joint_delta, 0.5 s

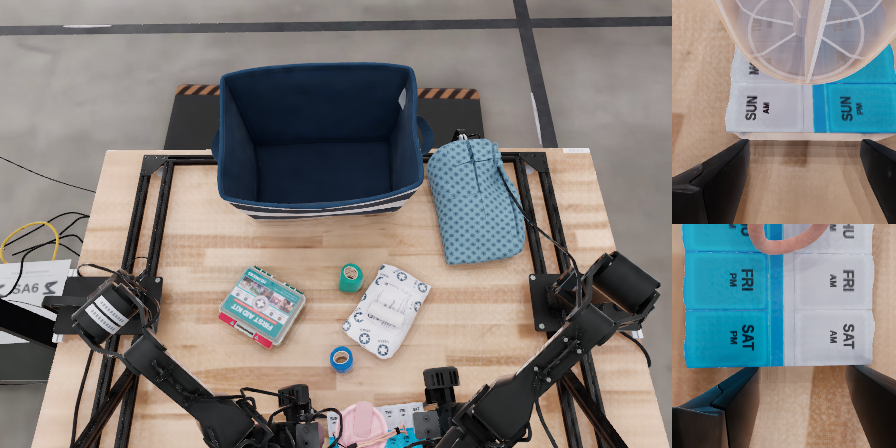R joints 45 110 69 -39 16 36, -231 -158 38, 7 32 -95, 99 10 10, 44. L joints -42 122 76 -14 -30 -39, -259 46 30, 8 -65 -76, -99 -10 -2, 58. Camera -286 7 1015, 43 1 -90, 0 -100 -1

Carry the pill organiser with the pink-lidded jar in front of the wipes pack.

R495504494527509499499 L506504496524491501499
